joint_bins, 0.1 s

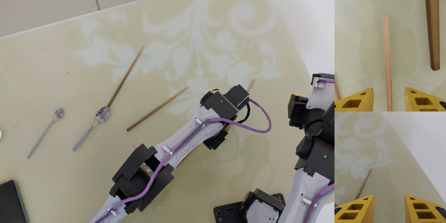R joints -41 54 55 -45 -15 -14, 236 -379 234, 69 -26 -67, -35 -94 0, 27. L joints -58 138 117 -73 0 -2, 234 -152 23, -5 6 -100, -83 -55 1, 27. Camera 51 -4 1060, 26 -5 -96, -20 -98 0

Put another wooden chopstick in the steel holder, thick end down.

128 128 128 128 128 128 77 128 129 127 129 128 128 70
